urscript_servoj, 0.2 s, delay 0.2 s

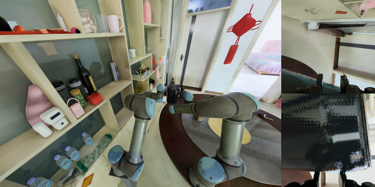R joints -69 -109 -114 17 70 108, 733 -269 301, 92 -2 -40, 39 -15 91, 31. L joints -108 -124 -82 -7 88 87, 780 -102 302, 79 -29 -54, 53 -12 84, 30. Camera -247 21 915, 82 18 -54, 16 -98 -8
servoj([-1.2070, -1.9007, -1.9839, 0.2935, 1.2256, 1.8876]) # right
rq_move(166) # right
servoj([-1.8840, -2.1579, -1.4397, -0.1245, 1.5397, 1.5270]) # left
rq_move(169) # left

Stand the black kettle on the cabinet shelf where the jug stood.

servoj([-1.1706, -1.8624, -1.9818, 0.2608, 1.2361, 1.8877]) # right
rq_move(168) # right
servoj([-1.8796, -2.0982, -1.4898, -0.1259, 1.5498, 1.5165]) # left
rq_move(168) # left
